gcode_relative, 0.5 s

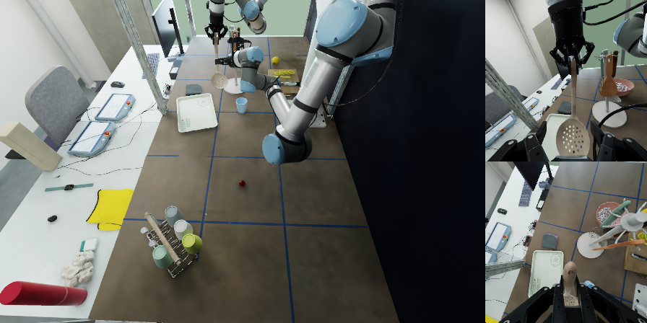R 581 -150 417, 17 -14 -98, -96 -27 -13, 25. L 527 17 380, 56 -68 -48, -83 -49 -28, 83. Camera 388 1139 999, 2 -58 -81, -100 -2 -1

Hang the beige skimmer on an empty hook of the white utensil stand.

T1 G91 G1 X0.0 Y0.0 Z0.0 A0.0 B0.0 C0.0 S0.2
T2 G91 G1 X-0.7 Y5.8 Z5.5 A0.0 B0.0 C0.0 S83.7
